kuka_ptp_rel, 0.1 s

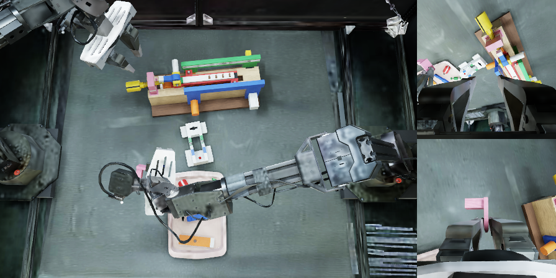R joints 13 37 -22 -36 61 35, -30 114 104, 44 39 -81, 90 -19 40, 5. L joints 42 -2 7 -19 78 -112, 191 142 240, -16 -31 -94, 91 -41 -2, 29. Camera -180 -17 993, 25 -1 -97, 1 -100 1

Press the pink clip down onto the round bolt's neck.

R: PTP_REL {A1 0.60, A2 -0.37, A3 0.60, A4 -1.66, A5 1.00, A6 2.62}
R: GRIP(0.0)
L: PTP_REL {A1 -1.09, A2 0.35, A3 -0.15, A4 -0.92, A5 -0.46, A6 -2.07}
L: GRIP(30.3)
